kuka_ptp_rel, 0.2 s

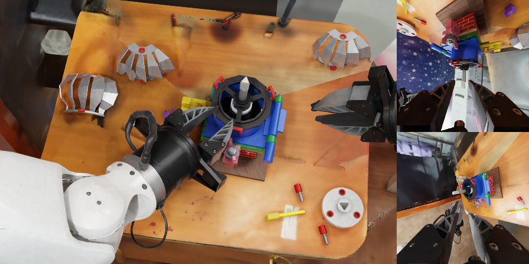R joints -27 -16 -1 -99 156 39 -5, 399 -155 253, 27 81 -52, -33 -44 -84, 23. L joints 9 -56 48 -106 103 31 -35, 424 -20 198, 70 -62 -35, 66 75 -2, 29. Camera 95 19 924, 39 -1 -92, -2 -100 0

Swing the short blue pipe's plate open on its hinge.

R: PTP_REL {A1 1.00, A2 -1.13, A3 0.44, A4 0.35, A5 -1.47, A6 1.06, A7 -1.01}
R: GRIP(22.3)
L: PTP_REL {A1 -2.17, A2 1.45, A3 0.48, A4 -3.94, A5 -1.58, A6 -3.08, A7 -1.57}
L: GRIP(30.1)
